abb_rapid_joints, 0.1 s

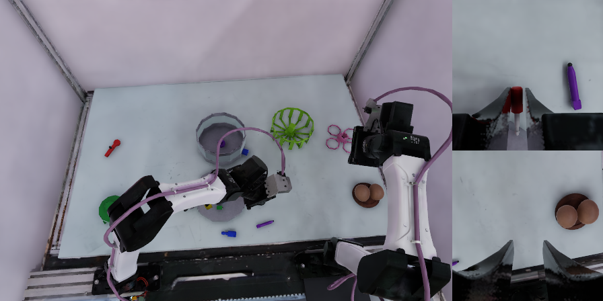R joints -17 69 71 -62 -3 -4, 252 -384 216, 50 -12 -86, -23 -97 0, 28. L joints -59 116 74 -12 18 22, 211 -124 40, 3 -65 -76, -100 -4 0, 12. Camera -91 5 923, 49 -2 -87, -7 -100 -1
T_ROB_R: MoveAbsJ [-17.4,69.2,71.3,-61.8,-2.7,-4.3], vmax, fine, tool0;
T_ROB_R: g_MoveTo 27.9;
T_ROB_L: MoveAbsJ [-59.2,116.3,74.4,-12.0,18.4,22.5], vmax, fine, tool0;
T_ROB_L: g_MoveTo 12.1;

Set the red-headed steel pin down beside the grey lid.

T_ROB_R: g_MoveTo 28.9;
T_ROB_L: MoveAbsJ [-60.7,118.3,76.5,-7.7,20.1,21.7], vmax, fine, tool0;
T_ROB_L: g_MoveTo 0.0;
